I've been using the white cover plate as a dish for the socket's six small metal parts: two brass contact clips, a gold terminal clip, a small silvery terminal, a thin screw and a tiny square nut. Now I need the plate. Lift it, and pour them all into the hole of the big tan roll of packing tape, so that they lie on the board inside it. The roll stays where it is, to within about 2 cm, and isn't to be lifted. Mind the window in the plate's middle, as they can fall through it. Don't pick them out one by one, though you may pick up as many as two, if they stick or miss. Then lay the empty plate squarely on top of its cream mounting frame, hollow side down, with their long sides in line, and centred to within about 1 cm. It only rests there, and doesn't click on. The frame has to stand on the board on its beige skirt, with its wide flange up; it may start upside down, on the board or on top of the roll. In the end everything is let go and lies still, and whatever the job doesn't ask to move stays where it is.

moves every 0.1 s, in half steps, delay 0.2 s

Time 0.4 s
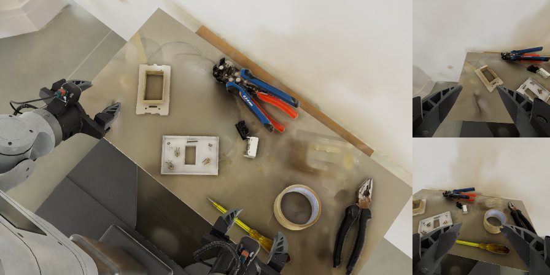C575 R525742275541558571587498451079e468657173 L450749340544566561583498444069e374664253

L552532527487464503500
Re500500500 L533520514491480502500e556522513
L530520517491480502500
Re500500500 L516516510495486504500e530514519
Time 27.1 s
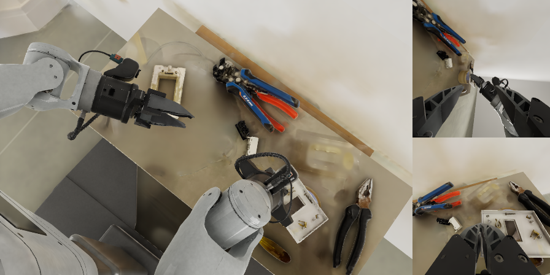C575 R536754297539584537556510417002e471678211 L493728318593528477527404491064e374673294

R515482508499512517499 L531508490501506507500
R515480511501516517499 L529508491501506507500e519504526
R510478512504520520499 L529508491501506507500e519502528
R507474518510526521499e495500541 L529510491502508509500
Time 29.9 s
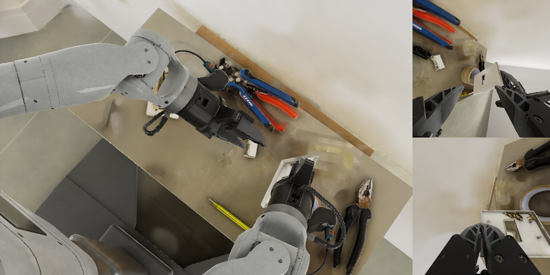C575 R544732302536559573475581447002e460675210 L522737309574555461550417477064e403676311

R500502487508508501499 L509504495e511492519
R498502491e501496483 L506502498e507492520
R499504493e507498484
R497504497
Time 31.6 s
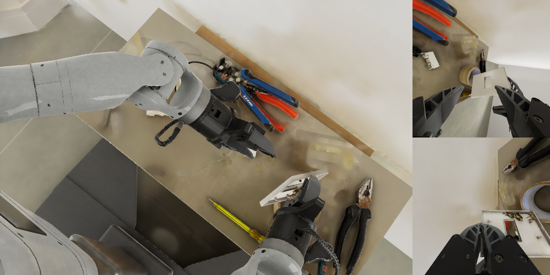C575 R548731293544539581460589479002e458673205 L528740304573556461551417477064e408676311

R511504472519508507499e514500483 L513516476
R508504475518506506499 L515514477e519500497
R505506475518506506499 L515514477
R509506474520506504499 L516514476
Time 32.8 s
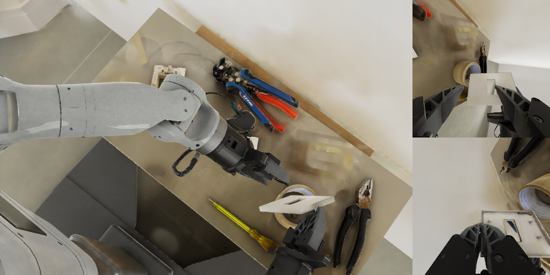C575 R551733281550514586450586514002e464674202 L534748293573556461551417477064e416676307

R500504494507500502499 L507504489
R498506494507502502499 L506504492
R502502496506502500499 L506504492
L503502495
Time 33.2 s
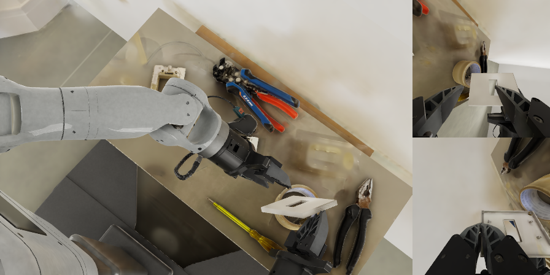C575 R552734279551510585450584520002e466674200 L535749292573556461551417477064e418676306

Re509500492
R501496504e508500491
R498500501
hold
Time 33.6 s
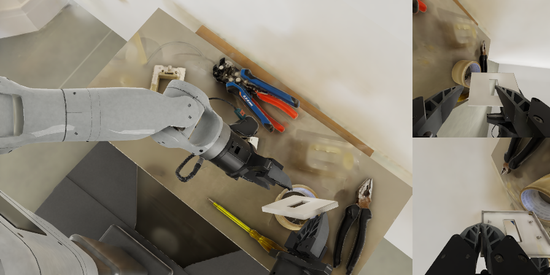C575 R552734279551509585450584521002e467674200 L536749291573556461551417477064e418676306

hold
hold
hold
hold
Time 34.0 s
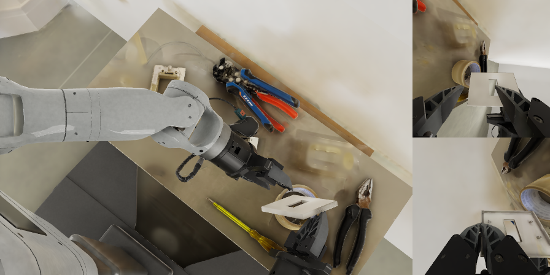C575 R552733279551509585450584521002e467674199 L536749291573556461551417477064e418676306

hold
hold
hold
hold
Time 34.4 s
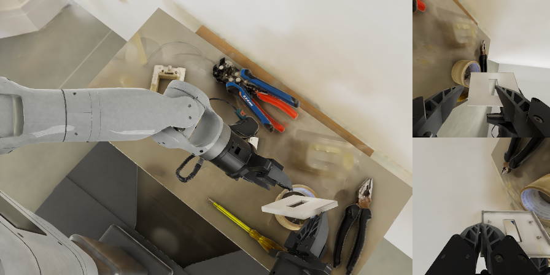C575 R552733279551509585450584521002e468674199 L536749291573556461551417477064e419676305

L506508492
L513514484497500500500
L513516481
L508514491
L506510492
L506508492
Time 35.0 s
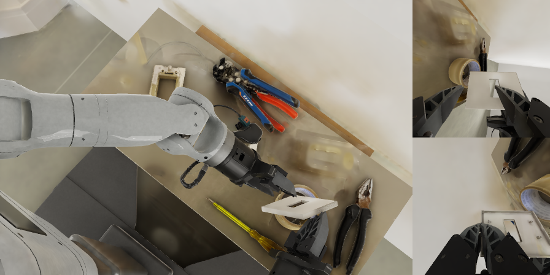C575 R552733279551509585450584521002e468674199 L538751288573555460551417478064e422676304

L506506492
L505506493
L506506495499498498500
L506506495
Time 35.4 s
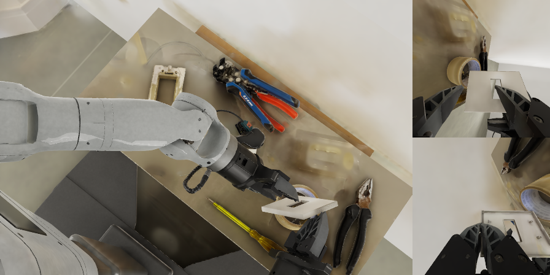C575 R552733279551509585450584521002e468674199 L539753286573555460551417478064e424676303

L503506495
hold
hold
hold
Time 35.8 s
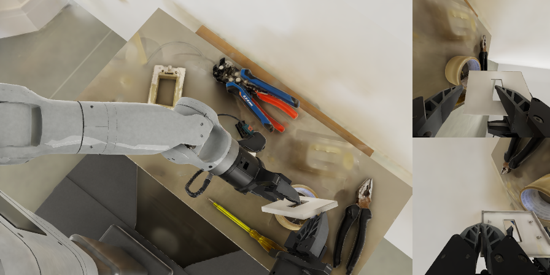C575 R552733279551509585450584521002e468674199 L540754285574555460551416479064e425675302

hold
L500500503500500500460
L498500501500500500460
L498500501500500500460
L500500500500500500460
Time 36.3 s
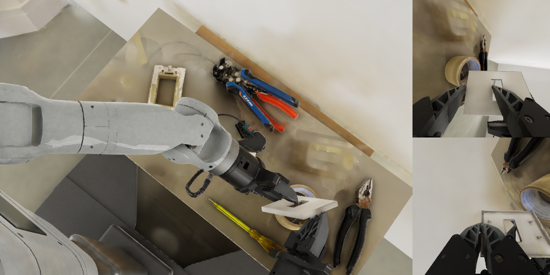C575 R552733279551509585450584521002e468674199 L540754285574555460551416479050e425675302

L500500500500500500460
L500500500500500500460
hold
hold
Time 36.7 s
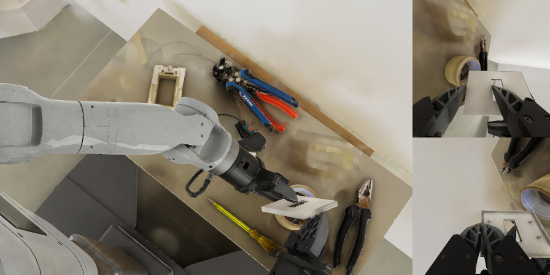C575 R552733279551509585450584522002e468674199 L540754285574555460551416479049e425675302

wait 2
R500500500500500500514
R500500500500500500513
R497502481500500500510
R494506463
R489510447495498494500
R485512442490494488500e513482450
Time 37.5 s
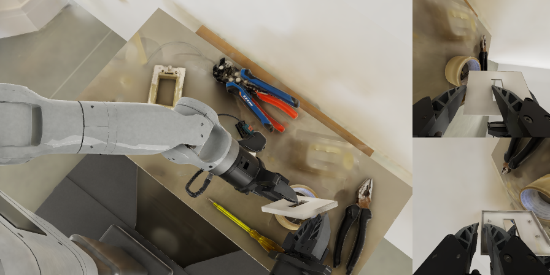C575 R552733277551509585450584522013e468674198 L540754285574555460551416479049e425675302

R483510462483490480500e517482452
R480510488476486475500
R481502503478486474500
R485498505478486471500
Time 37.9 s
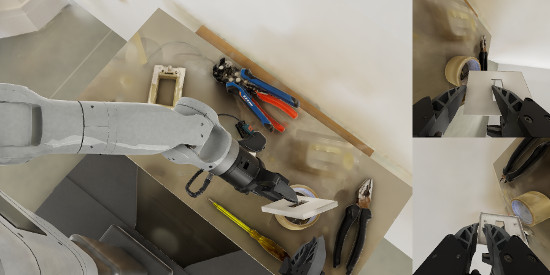C575 R549736268548511587459591511013e470671191 L540754285574555460551416479049e425675302

R485498505478486471500
R485498505478486471500
R484498503478486471500
R483498504478486474500
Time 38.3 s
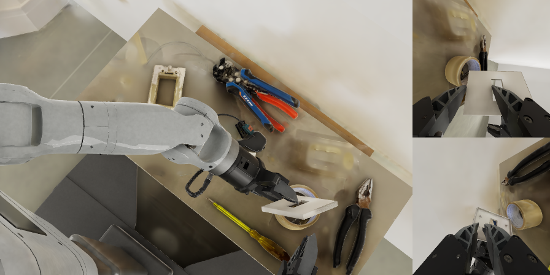C575 R546736269542518589481598490013e470668186 L540754285574555460551416479049e425675302

R483500504478486474500
R485500505478486471500 L500500500501502502490
R485500505478486471500 L500500497517508504490
R484498503478484471500 L502502496532512507490
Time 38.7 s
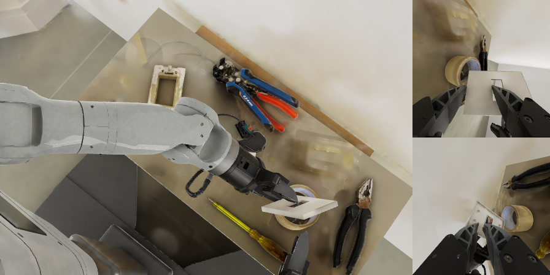C575 R543737269538524589500597475013e471666183 L540754285574555460551417479049e425675302

R484498503478484474500 L505496490536514506490
R484500503478486474500 L504500489535514504490
R484498506478486471500 L499500490537514503490
R483500504478486471500 L495500494538514502490
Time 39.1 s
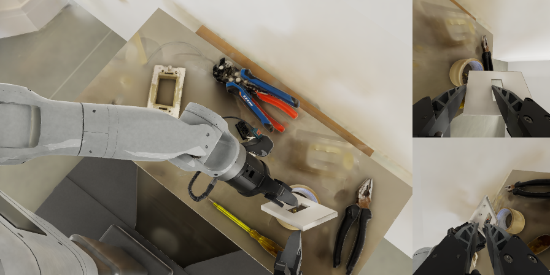C575 R540737270534532588525587458013e471663178 L540755285567567469552428454049e424675303

R485498505482488476500 L475488511528514499490
R487494509486490480500 L451484526519516497490
R490496506487490482500 L440484541517516496490
R491500502486490483500 L443488541519516494490
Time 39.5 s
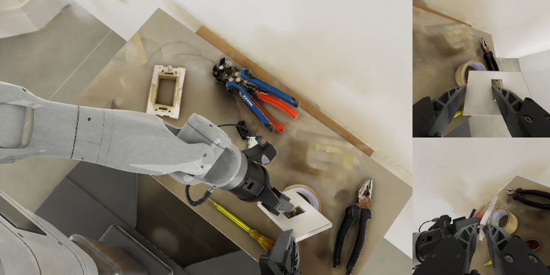C575 R538737270533539586544574450014e471661176 L535753288565573478546440435050e419676306

R499502496483494480500 L440498541517514496490e438496526
R493498501486492480500 L438502542517514496490e441494524
R490498503492494491500 L461500525510508497490
R494498502491494489500 L461504528510508497490
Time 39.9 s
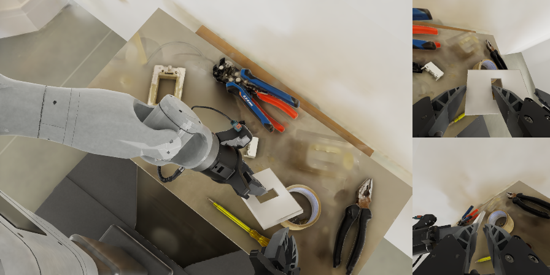C575 R536738270533544584556562445015e471659174 L523752297565573481536447423050e408675313

R491500502487492485500 L453506532512514495490
R488498505487490482500 L440514546516514497490
R491498505492494488500 L463506531512508498490
R493498504491494489500 L462504527512510498490
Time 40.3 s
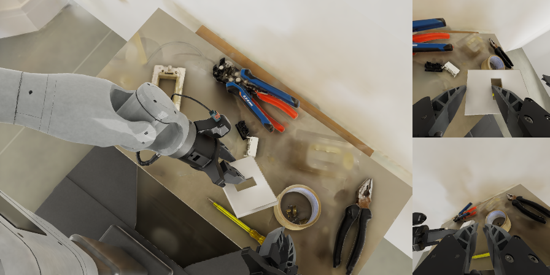C575 R535738270534547582565551444015e471658172 L514754304566573482529454416050e399672318

R491500502487492485500 L455504533515514495490
R490498503487492482500 L441512548517512496490
R491498505494494490500 L461506528510508497490
R491498505492494491500 L462506527512510498490
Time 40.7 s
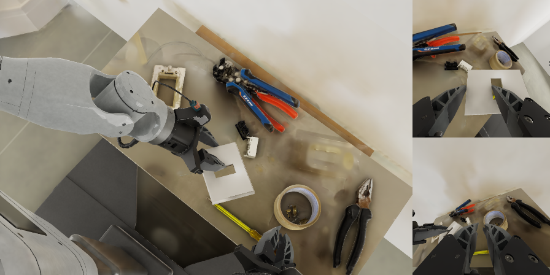C575 R534738270535550579572539443015e472657171 L505756311566573484521462410050e393669322

R493500504487492485500 L455506533515514495490
R488498505486490483500 L441512548517514496490e459480511
R490498503491494489500 L459508529512508498490e473490502
R493498504492494488500 L461508528509506498490
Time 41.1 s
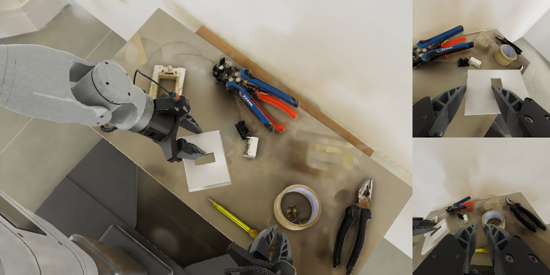C575 R532739271536553576579527444015e472656170 L495757318567573485511471405050e386665326

R491500502489492483500 L455506536515512495490
R490498503486492483500 L438514548519514497490
R491498505491494489500 L459510532512508498490
R491498505491494489500 L459510532510508499490
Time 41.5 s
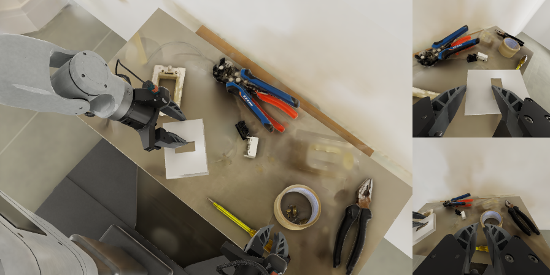C575 R531739271538556573583513446015e472655170 L486758325568572487503480402050e381661328

R491500502488492486500 L452508536513512497490
R488498505487490485500 L441514548516512497490
R493500504491494489500 L459510532512508498490
R495498504 L467508526510506499490
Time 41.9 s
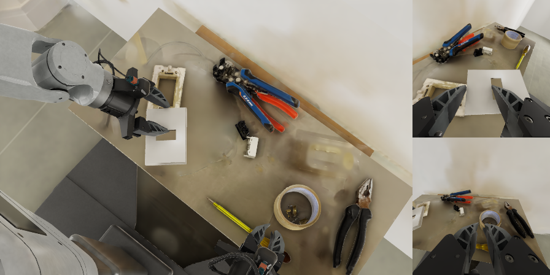C575 R530739271540558571587501450015e473655169 L477760332569571488495488401050e377658329

L470506523509508498490
L468508524509506498490
L474508522507504499490e489498493
L480506514506504500490
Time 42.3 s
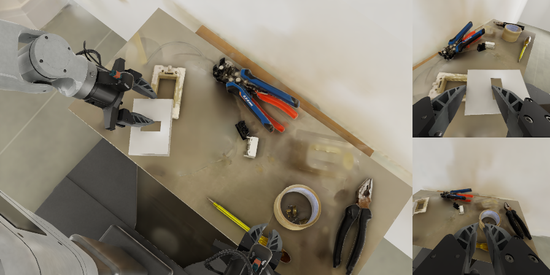C575 R529739271540558570587499451015e473655169 L471761337570571490490495401050e374656330

L485504513
L489502512503502497490
L488502510
L488504510503502500490
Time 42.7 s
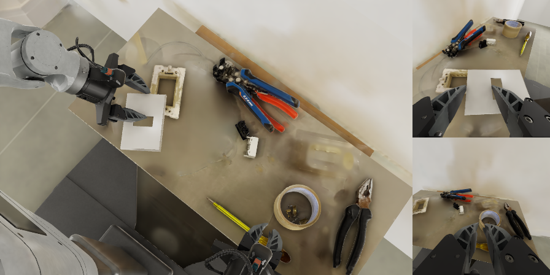C575 R529739271540558570587499451015e473655169 L468762339570571490488498401050e373655330

L489502509
L491502508503502500490
L491502508
L495502504
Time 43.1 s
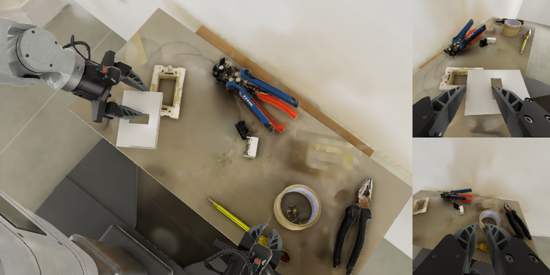C575 R529739271540558570587499451015e473655169 L466762340570571490487499401050e373655330

hold
hold
hold
L518502524
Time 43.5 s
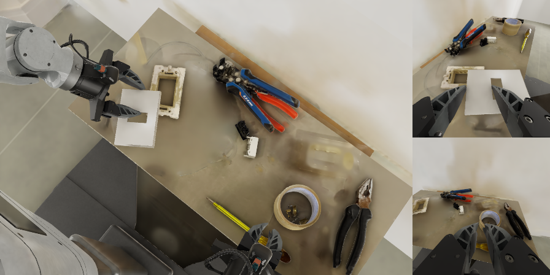C575 R529739271540558570587499451015e473655169 L466763341570571490486500401050e374655330

L536506548
L536502548
L534502552
L534504550500502500490
L536500548
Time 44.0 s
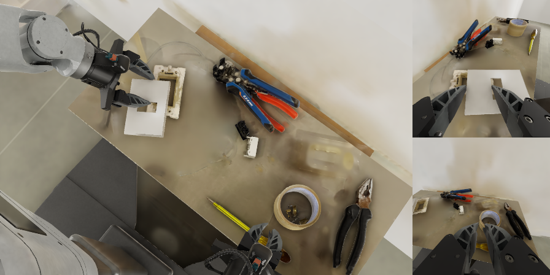C575 R529739271540558570587499451015e473655169 L471764348570571489486499401050e379657331

L527506540
L522510532
L519510528
L515508524
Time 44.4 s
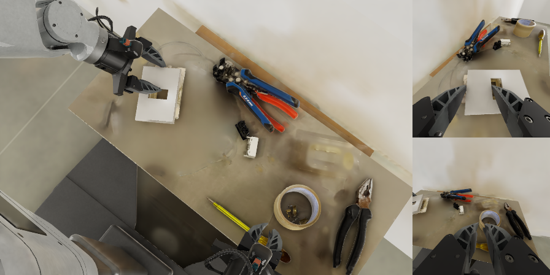C575 R529739271540558570587499451015e473655169 L477765356570571489485499401050e387660332

L510506515
L505508509
L503510503
L501512502
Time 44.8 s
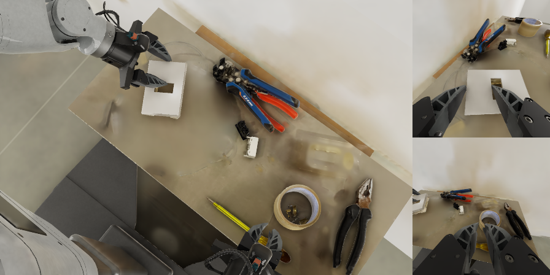C575 R529739271540558570587499451015e473655169 L479767359570571489485500401050e392661332

L502512499
L500512500
L500510500
L501508502
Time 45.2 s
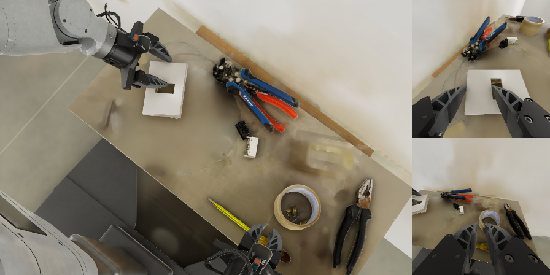C575 R529739271540558570587499451015e473655169 L479769359570571489485500401050e395662332

L501504502
hold
hold
hold
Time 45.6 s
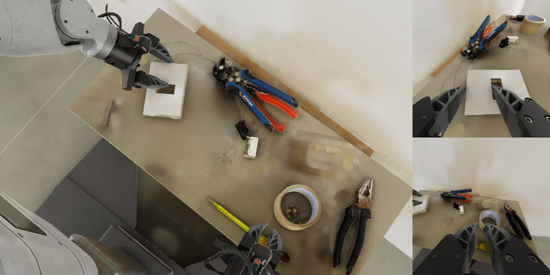C575 R529739271540558570587499451015e473655169 L480770359570571489485500401050e396663331

L500502500498500501514
L499502498498500501514
L493488501500500500512
L491474502
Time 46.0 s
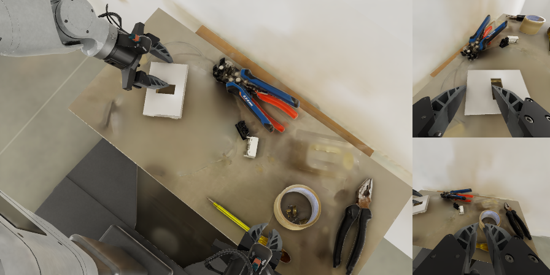C575 R529739271540558570587499451015e473655169 L480770359570571489485499401060e395662332

L480456501499498498500
L473442499499494498500
L452440496502482496500
L441444487502474493500
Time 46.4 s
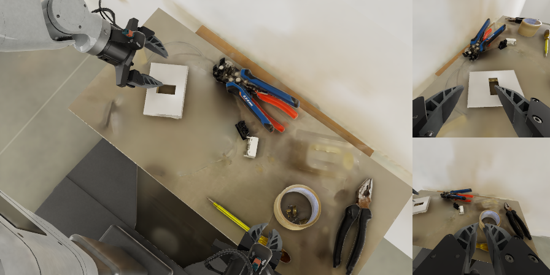C575 R529739271540558570587499451015e473655169 L475763361569571491487499401062e385658333

L428454477498470494500
L429454479499468493500
L431456480500468494500
L431456477500468494500
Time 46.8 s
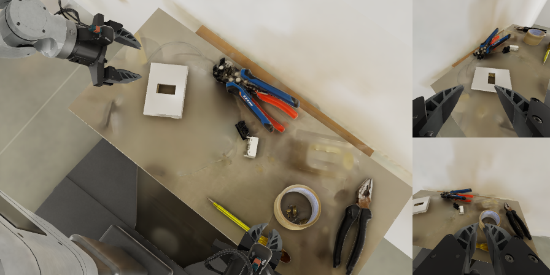C575 R529739271540558570587499451015e473655169 L461753360573568509510502401062e367648331

L432454479500468494500
L429456479500470494500
L460474484499484496500
L488494489
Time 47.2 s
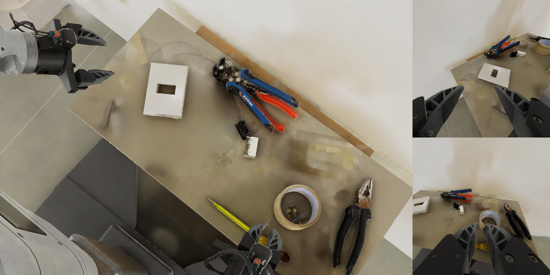C575 R529739271540558570587499451015e473655169 L447744358571565527534503406062e356638329

L504496499
L503496500
L504498499
hold
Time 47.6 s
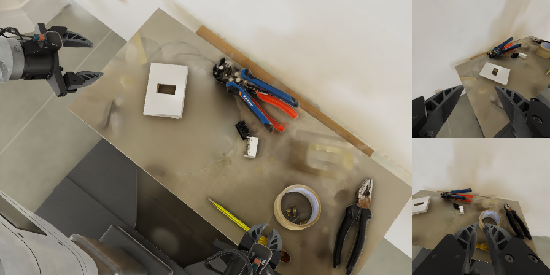C575 R529739271540558570587499451015e473655169 L445743356571565528535502406062e354635328

hold
hold
hold
hold
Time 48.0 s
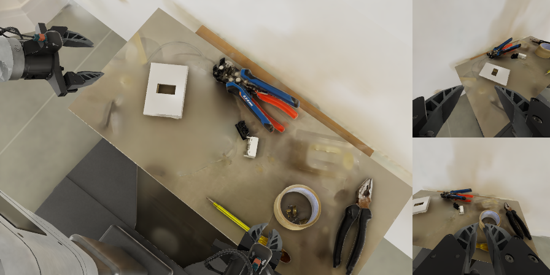C575 R529739271540558570587499451015e473655169 L445743356571565528535502406062e354635328

hold
hold
hold
hold
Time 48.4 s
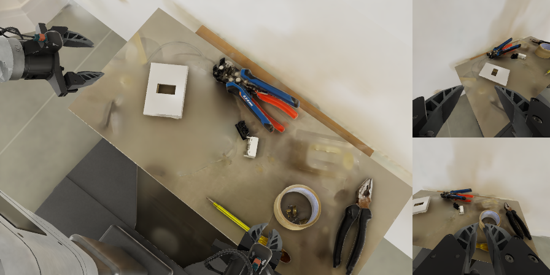C575 R529739271540558570587499451015e473655169 L445743356571564528535501406062e354635328

hold
hold
hold
